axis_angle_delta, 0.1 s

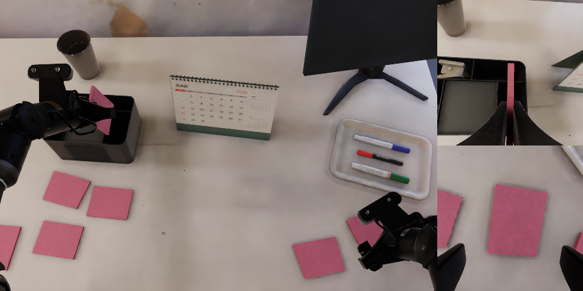R 166 -330 82, 26 -3 -96, 47 -87 16, 90. L 406 276 218, 63 -14 -77, -8 -99 12, 5. Camera 4 -4 849, 44 2 -90, 0 -100 -2

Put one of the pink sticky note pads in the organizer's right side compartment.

right position: -1.1 -2.1 -0.7; rotation: 0.37 0.75 -0.55 13.6; gripper: 9.0
left position: 0.1 0.0 -0.1; rotation: 0.02 0.57 0.82 0.1; gripper: 0.0
